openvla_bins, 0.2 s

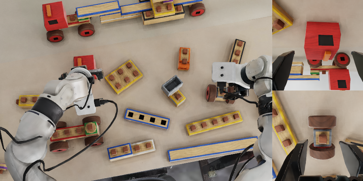R 248 -5 903, -26 29 92, 8 -94 33, 46. L -145 -45 909, -6 -19 98, -99 13 -3, 80. Camera 929, 0 -32 -95

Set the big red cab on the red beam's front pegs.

128 128 128 128 128 128 149 128 128 128 128 128 128 254
